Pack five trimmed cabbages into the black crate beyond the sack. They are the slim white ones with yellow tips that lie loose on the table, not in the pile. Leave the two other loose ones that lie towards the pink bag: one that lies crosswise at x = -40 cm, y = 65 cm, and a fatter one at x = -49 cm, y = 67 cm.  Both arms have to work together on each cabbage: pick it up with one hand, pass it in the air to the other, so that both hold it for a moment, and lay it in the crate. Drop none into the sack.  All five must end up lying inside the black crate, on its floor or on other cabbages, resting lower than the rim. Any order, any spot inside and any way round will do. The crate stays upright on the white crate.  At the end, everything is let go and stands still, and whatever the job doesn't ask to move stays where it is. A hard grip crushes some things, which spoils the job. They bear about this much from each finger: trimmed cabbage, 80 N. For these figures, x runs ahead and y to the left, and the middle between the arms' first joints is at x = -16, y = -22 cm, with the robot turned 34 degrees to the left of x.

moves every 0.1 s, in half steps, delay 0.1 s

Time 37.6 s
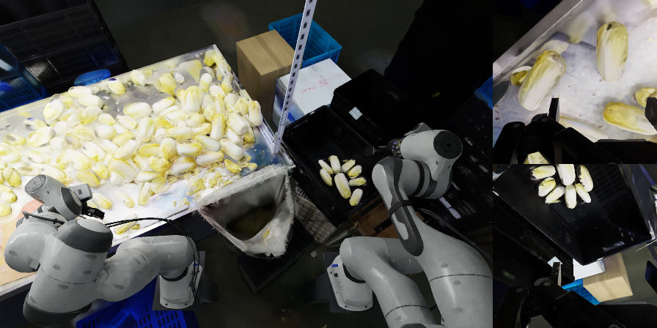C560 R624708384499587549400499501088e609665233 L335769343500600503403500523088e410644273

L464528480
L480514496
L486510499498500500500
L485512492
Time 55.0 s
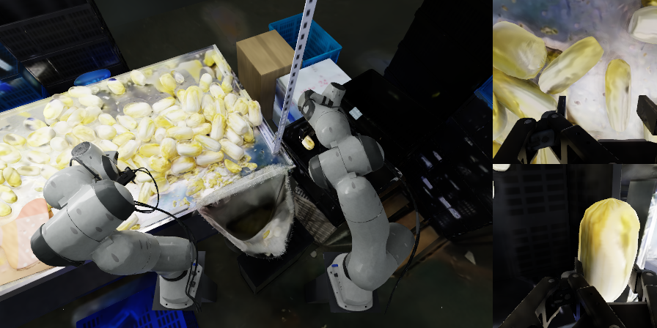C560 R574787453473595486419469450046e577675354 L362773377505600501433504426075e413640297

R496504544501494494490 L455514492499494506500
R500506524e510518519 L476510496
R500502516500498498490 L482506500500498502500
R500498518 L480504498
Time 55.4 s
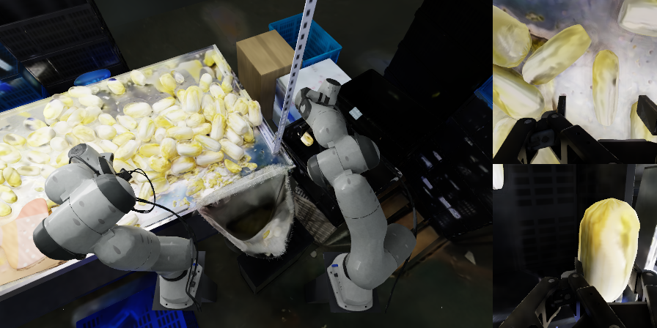C560 R573788459476596486420472447046e578681358 L356775375502600500436502424075e413640300

R498502522498500496490 L478508496500498502500
R498504516 L482506498
R499500514500498498490 L484506500
R501498512 L484504498500500502500
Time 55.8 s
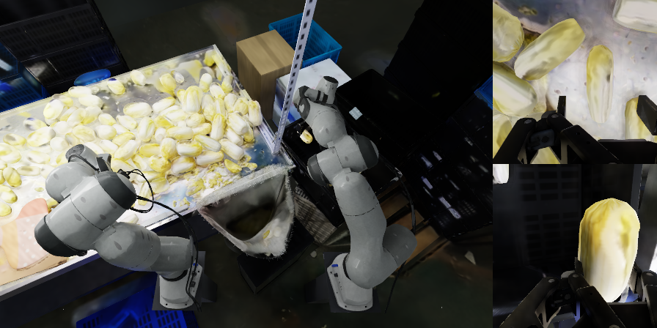C560 R573789464478596486419473447046e579684360 L352776375502600500436501423075e413640302

R501500512 L484506498
R501502514498498498490 L484506498500498504500
R501502508 L488504499
L494502499
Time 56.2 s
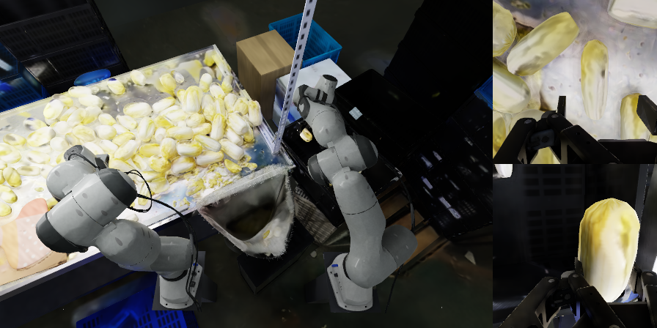C560 R573789466478597486420474446046e580686361 L350777374500600500437500422075e413640304

R500498496
R500496498
R500496498
hold
hold
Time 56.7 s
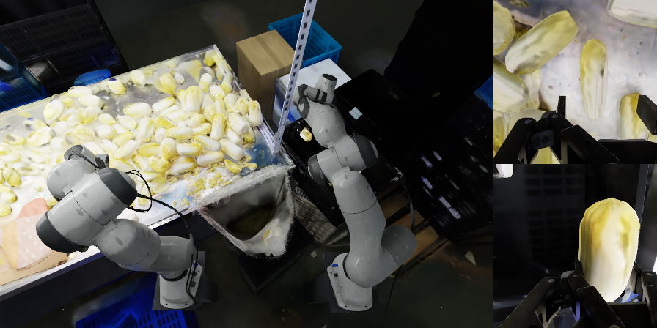C560 R573789466479597485420474446046e580686362 L350777374500600500437500422075e413640304

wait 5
R500516500 L502506500
R500530498 L502510500
R502552502 L504514498
R500562504 L504516498
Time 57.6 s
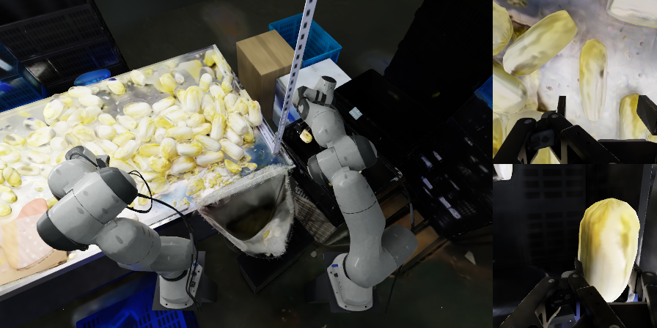C560 R573794465479597485419474447046e579689363 L350779374499600499437499422075e413641306

R500566504 L504520496500498498500
R500566504 L504524496
R498564504 L504526496500498500500
R497564506 L506528497
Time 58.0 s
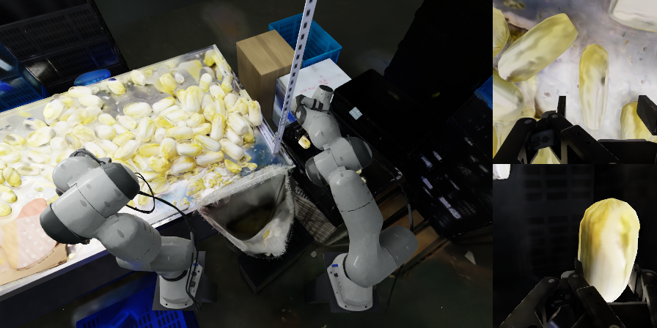C560 R573808465479597485419474447046e579695365 L351783373500600499438499421075e413641310

R499564506 L506528497502498500500
R499564506 L504528498
R500564504 L504528498500498498500
R497566506e515538515 L504528498
